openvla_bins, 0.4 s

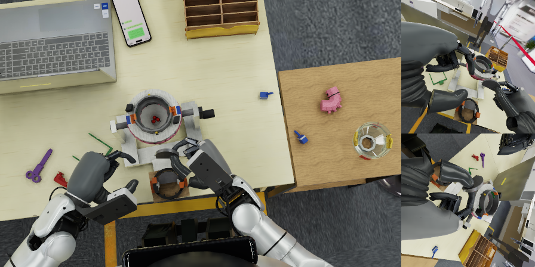R -61 45 1018, -98 -11 13, 17 -84 51, 6, tips 64 101 102, 63 113 139, 46 91 76, 21 106 83, 1 113 79. L -144 80 986, 76 -7 65, 9 100 0, 33, tips 59 -105 104, 57 -139 125, 32 -104 59, 13 -114 66, -8 -116 61. Camera 1233, 0 -20 -98

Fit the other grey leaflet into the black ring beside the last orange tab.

99 149 122 202 150 84 0 128 128 128 128 128 128 128 128 128 128 128 128 128 128 128 120 131 127 125 132 123 77 128 128 128 128 128 128 128 128 128 128 128 128 128 128 128
